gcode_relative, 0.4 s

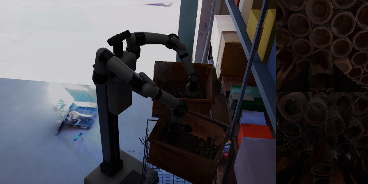R 454 -33 931, -26 0 -97, 56 -81 -15, 57. L 375 351 910, -25 37 -90, -45 78 44, 31. Base. Camera 1076 -1150 2114, -51 65 -56, 79 61 0

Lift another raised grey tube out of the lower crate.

T1 G91 G1 X-1.8 Y0.2 Z-1.4 A-0.1 B0.3 C0.1 S57.8
T2 G91 G1 X0.0 Y0.0 Z0.0 A0.0 B0.0 C0.0 S31.1
